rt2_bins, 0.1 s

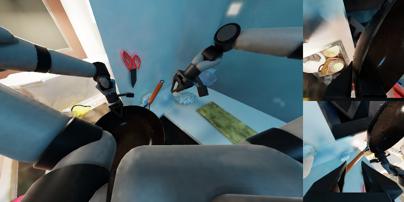R 412 -60 309, 2 47 -88, -53 76 38, 39. L 365 231 170, -37 -26 -89, -78 -43 45, 7. Base. Camera 63 61 591, 70 -1 -72, -1 -100 0

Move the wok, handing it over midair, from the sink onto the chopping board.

0 122 129 122 126 134 131 142 128 122 130 126 129 135 255 128 128 128
